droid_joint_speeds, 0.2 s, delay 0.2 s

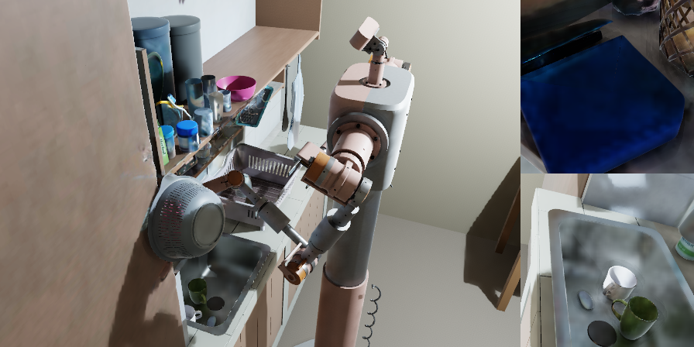R joints 95 -49 -132 -113 100 29 -92, 234 -83 458, 28 93 -23, 92 -19 34, 78. L joints 68 99 102 96 -124 65 -46, 567 415 569, 78 57 -27, 59 -80 1, 77. Camera -158 1287 1452, 31 -77 -56, -93 -37 0

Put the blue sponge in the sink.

[0.00, 0.00, 0.00, 0.00, 0.00, 0.00, 0.00, 0.00, -0.04, -0.16, 0.06, -0.10, -0.13, -0.02, -0.14, 0.00]
